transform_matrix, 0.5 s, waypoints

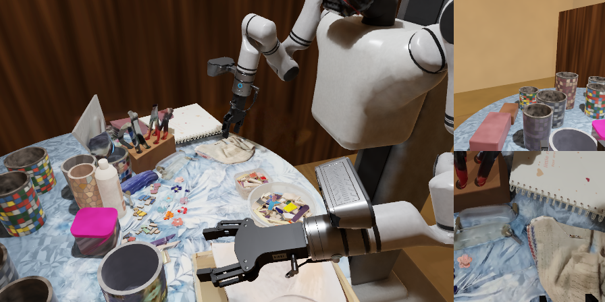R 266 -225 117, 19 -7 -98, -78 -61 -11, 49. L 420 328 244, 93 -25 -28, -26 -97 2, 62. Camera 454 607 605, -17 -82 -55, -98 20 0
right matrix: 0.594 -0.781 0.192 0.266 -0.787 -0.614 -0.065 -0.225 0.169 -0.112 -0.979 0.117; gripper: 0.049
left matrix: 0.274 -0.256 0.927 0.420 -0.054 -0.966 -0.251 0.328 0.960 0.019 -0.279 0.244; gripper: 0.062

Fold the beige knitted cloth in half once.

right matrix: 0.296 -0.954 0.047 0.235 -0.939 -0.300 -0.170 -0.183 0.176 0.006 -0.984 0.073; gripper: 0.042
